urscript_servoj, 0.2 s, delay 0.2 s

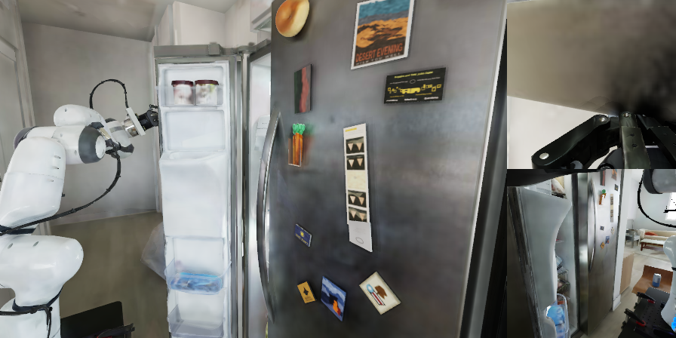R joints 64 26 6 -72 -118 90 7, 485 567 1505, 86 -27 43, 41 -11 -90, 0. Camera 187 -719 1416, 51 84 -16, 85 -52 1
servoj([1.1227, 0.4617, 0.1020, -1.2521, -2.0608, 1.5629, 0.1232])
rq_move(255)

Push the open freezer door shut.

servoj([1.1534, 0.2174, 0.1210, -1.5559, -1.9536, 1.4173, 0.1137])
